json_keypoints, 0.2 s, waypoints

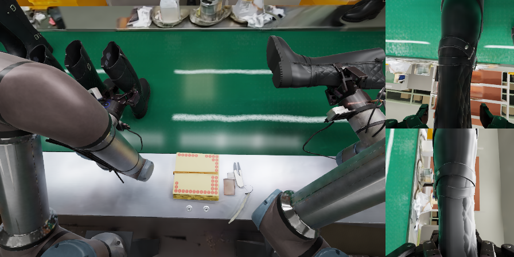R 562 -440 304, 98 19 2, -2 3 100, 49. L 593 294 193, 98 -15 -14, 13 99 -9, 75. Camera 79 3 780, 48 3 -88, 3 -100 -2
{"right": {"points": [444.6, -463.4, 301.9, 563.1, -441.0, 269.3, 561.6, -439.1, 338.1]}, "left": {"points": [475.5, 311.4, 209.9, 599.3, 340.7, 188.5, 586.8, 247.2, 197.5]}}

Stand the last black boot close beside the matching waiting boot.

{"right": {"points": [444.6, -463.2, 302.0, 562.6, -440.2, 289.4, 561.9, -439.4, 318.3]}, "left": {"points": [411.3, 318.7, 265.9, 534.0, 350.2, 241.8, 523.1, 256.4, 249.8]}}
